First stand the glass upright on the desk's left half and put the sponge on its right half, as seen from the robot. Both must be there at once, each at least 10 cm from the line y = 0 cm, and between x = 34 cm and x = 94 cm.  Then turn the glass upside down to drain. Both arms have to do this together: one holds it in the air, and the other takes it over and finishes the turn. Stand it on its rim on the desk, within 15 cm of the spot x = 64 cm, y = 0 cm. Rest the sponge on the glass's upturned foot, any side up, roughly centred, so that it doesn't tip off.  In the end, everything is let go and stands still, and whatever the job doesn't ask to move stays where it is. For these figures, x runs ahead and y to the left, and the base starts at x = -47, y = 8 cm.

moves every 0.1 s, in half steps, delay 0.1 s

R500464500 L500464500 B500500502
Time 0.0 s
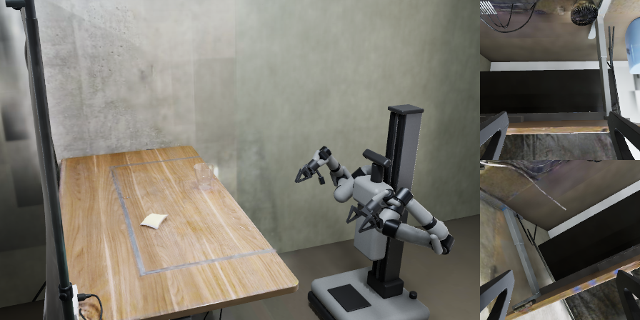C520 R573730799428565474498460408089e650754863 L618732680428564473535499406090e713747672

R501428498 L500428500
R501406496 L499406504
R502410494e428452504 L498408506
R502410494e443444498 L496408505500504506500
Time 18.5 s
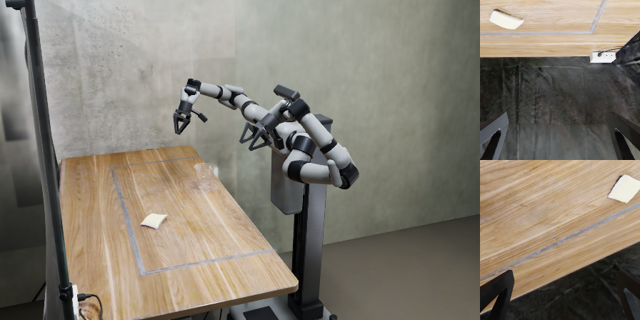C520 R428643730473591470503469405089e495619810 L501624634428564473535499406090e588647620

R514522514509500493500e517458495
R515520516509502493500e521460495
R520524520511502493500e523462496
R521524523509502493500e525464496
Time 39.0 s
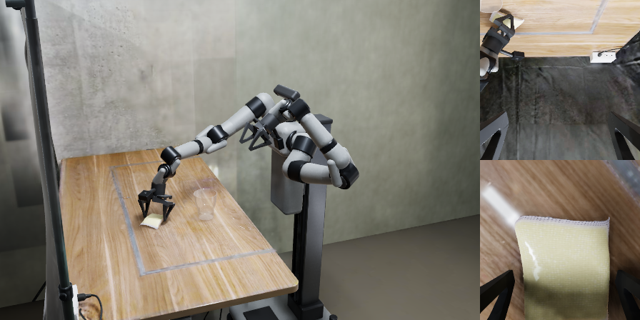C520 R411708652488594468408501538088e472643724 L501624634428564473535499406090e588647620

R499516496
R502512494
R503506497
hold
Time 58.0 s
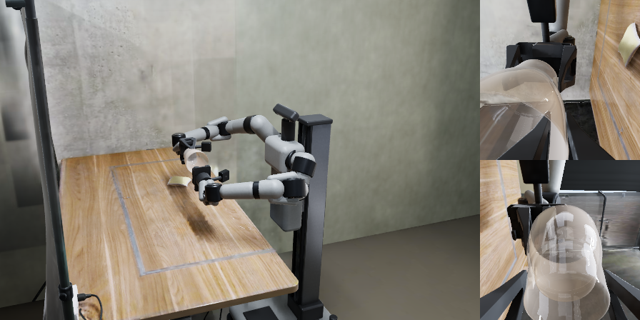C520 R448654690534501406500400499065e480655797 L452663679465493593500600507013e543658615

R500496500 L499514497497500497507
R499492502 L498514499
R499492502 L500512500
R500492500 L501512498
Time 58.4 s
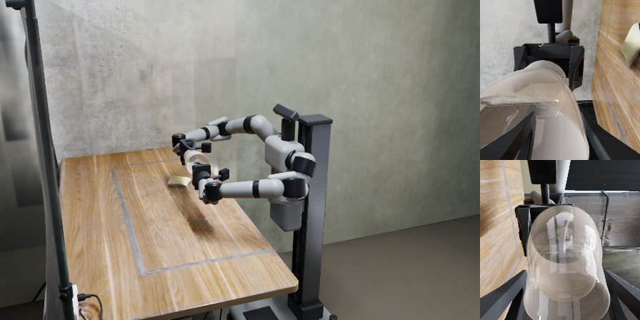C520 R449655690535502406500400497065e480655797 L452662679466492594499600508040e543658615

R500494500 L510512472
R500496500 L522512444
L515510442
L517504440
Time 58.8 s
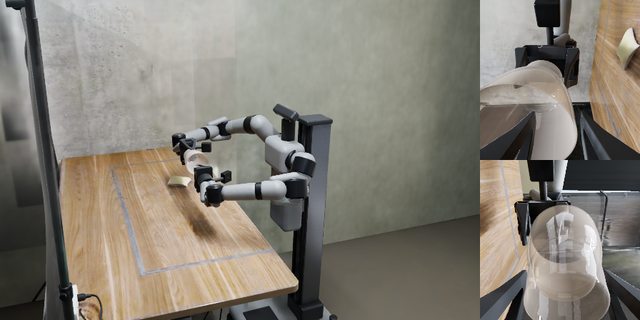C520 R449655690535502406500400498065e480655797 L455662674467492594500600508040e545658614

L526504439
L521504444
R489508500512504502490 L522498444
R478514501526506503490 L534492442
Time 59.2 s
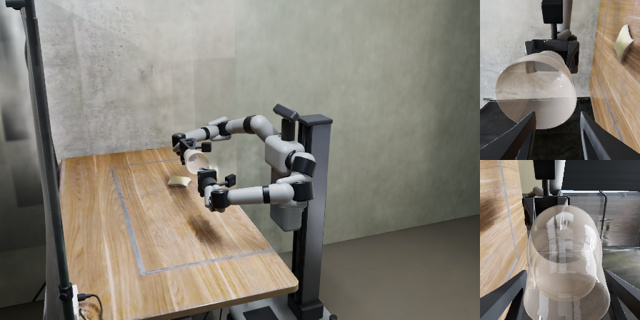C520 R449655690535502406499400498065e480655797 L459662664466492594500600508040e549660613

R476516502528506504490 L526494446
R473518503530506505490 L528488453
R472526500537508505490 L535484455494500500500
R468528501540508508490 L522490468
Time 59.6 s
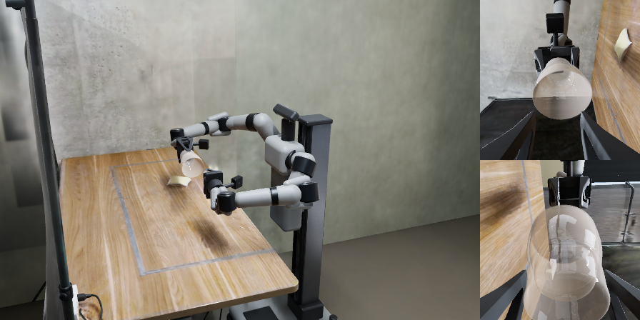C520 R445656690531517406500402482065e481649795 L465659655467491594500600509040e554660612

R468520499538508507490 L505498487
R468522499540508506490 L500508500
R468524501540508506490 L499510502
R468524501540508506490 L497510501
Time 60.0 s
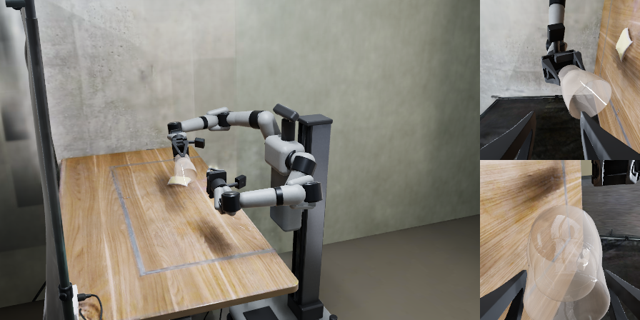C520 R438661690524547415502412452065e480641791 L468657650466491594499600509040e557660612

R468524501540508506490 L499510502
R470526502540506506490 L500506500
R470526502540508506490 L500504500
R471528502541508504490
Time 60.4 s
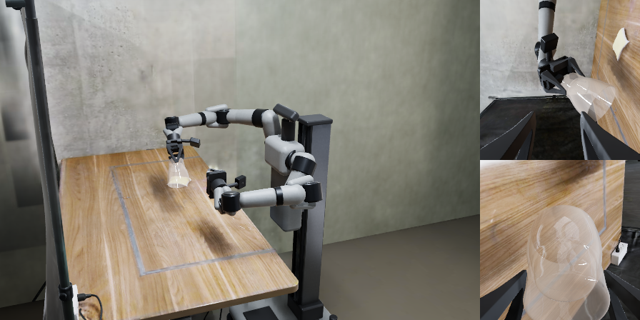C520 R431666690517569430502428430065e479636786 L468658650466493594500600507040e557660612

R473528503541508504490
R474530501540508506490
R473532503540506506490
R475536506542506507490
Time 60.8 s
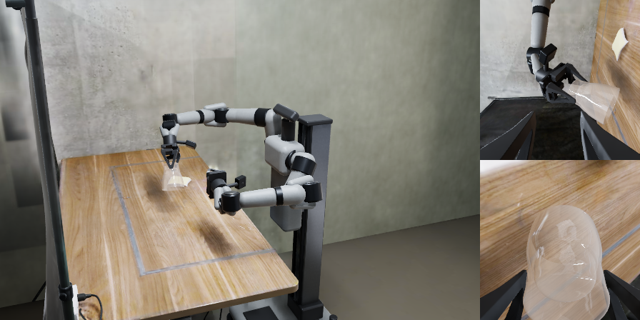C520 R426670690512584447499446416065e477634780 L468658650466493594500600507040e557660612

R476538508542508507490
R478538507542508507490
R478536507543508505490
R482538508543508505490
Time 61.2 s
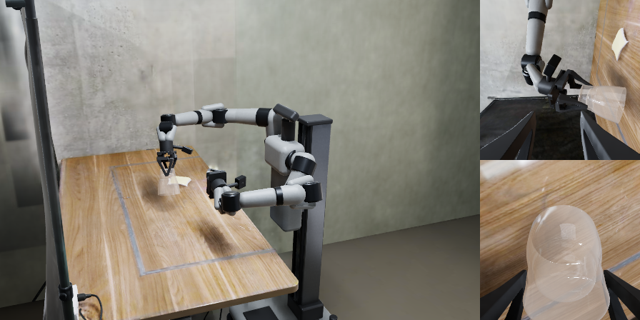C520 R421676690506596474495474404065e475632770 L468658650466493594500600507040e557660612

R486540508542508507490e503480439
R490540509530504505490e506480453
R493530508518502504490
R493524508509500503490
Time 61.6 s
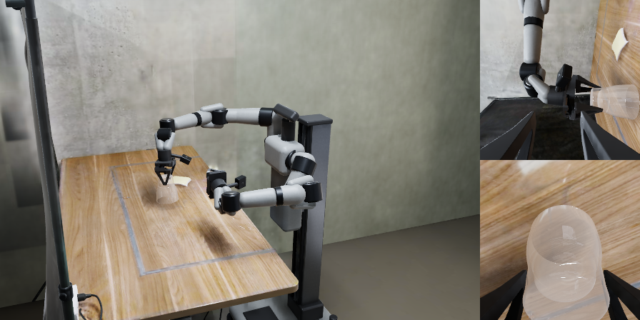C520 R420684690503600495492495400065e474630760 L468658650466493594500600507040e557660612

R491526512508502503490
R493526512506502502490e505492487
R494526511508502501490e506490483
R495518509508500501490
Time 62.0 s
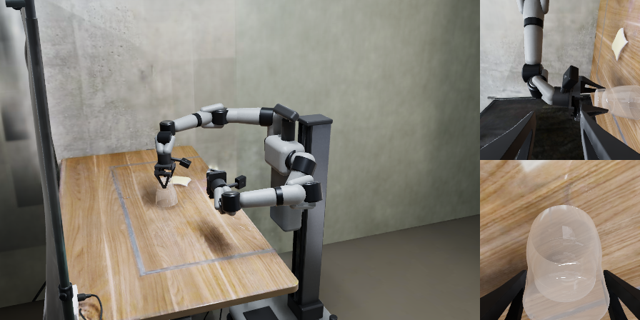C520 R419688691502600498490498401065e474629759 L468658650466493594500600507040e557660612

R496510505
R497516509506500502490
R494514511506500502490
R495512513506500502490e505494491
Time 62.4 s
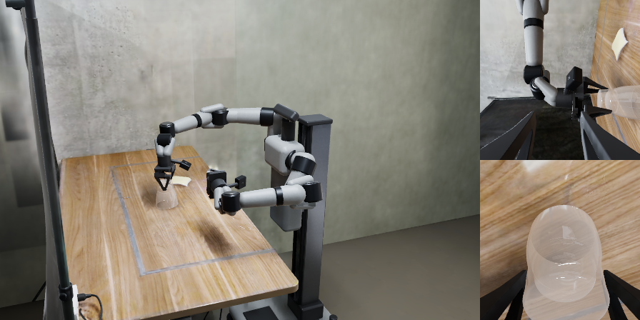C520 R419690690502600499490499400065e475629757 L468658650466493594500600507040e557660612

R496510511e505492491
R496504511
R496506511
R496506511
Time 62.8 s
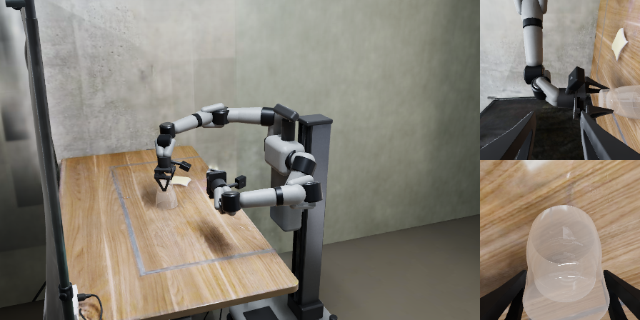C520 R419690691502600499490499401065e475628756 L468658650466493594500600507040e557660612

R497504509
R497504508
R498504506
R499502504
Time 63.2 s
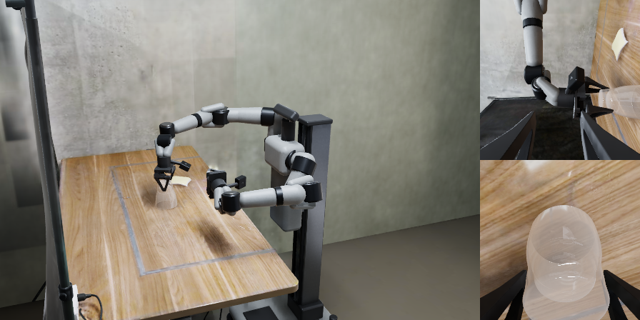C520 R418690691502600500490500400065e475628756 L468658650466493594500600507040e557660612

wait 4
R500502500500500500526
R500502500500500500526
R500502500500500500522
R502506501500500500505
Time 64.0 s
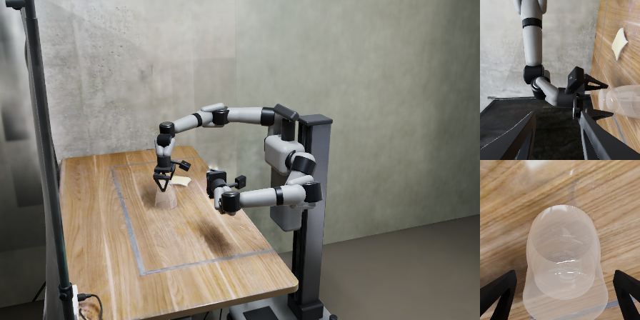C520 R418690691501600500490500400085e475628756 L468658650466493594500600507040e557660612

R502506501
R500506500
R500504500
R501464503
R501424504
R504414536
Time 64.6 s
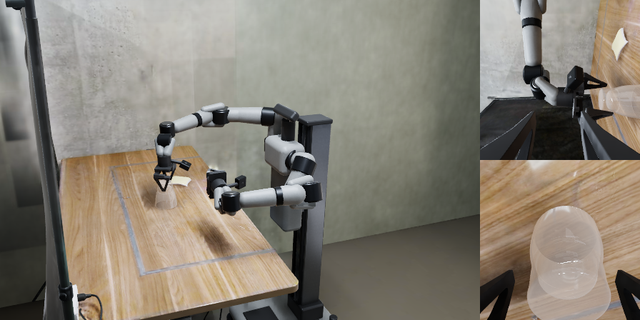C520 R419687692502600501491502400088e476626757 L468658650466493594500600507040e557660612

R504428570499504502500
R505468591e533464550
R504492587e531474543
R505496568
